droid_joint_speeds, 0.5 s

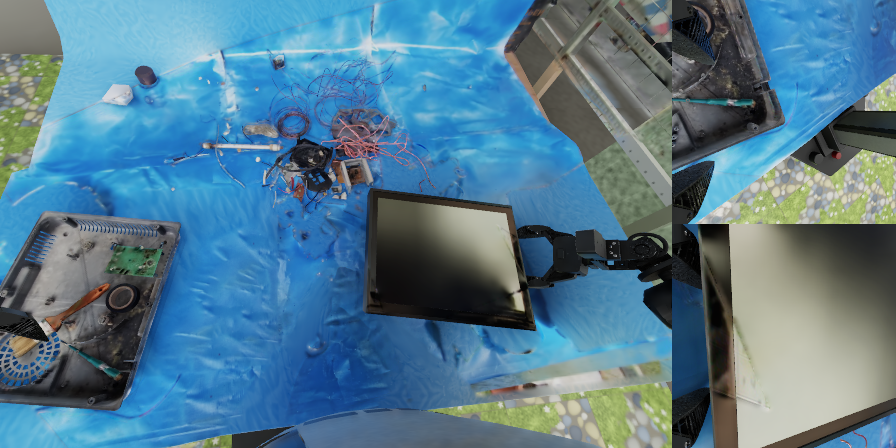R joints -5 -52 13 -42 4 -42 58, 329 -480 15, 29 49 -82, 95 -25 19, 92. L joints 51 79 19 -72 4 -59 -69, 158 480 137, -26 -45 -85, -87 49 0, 92. Camera 148 42 679, 40 -12 -91, -9 -99 9

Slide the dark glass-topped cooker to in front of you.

[-0.01, 0.05, 0.01, -0.02, -0.03, -0.03, 0.04, 0.00, 0.00, 0.00, 0.00, 0.00, 0.00, 0.00, 0.00, 0.00]
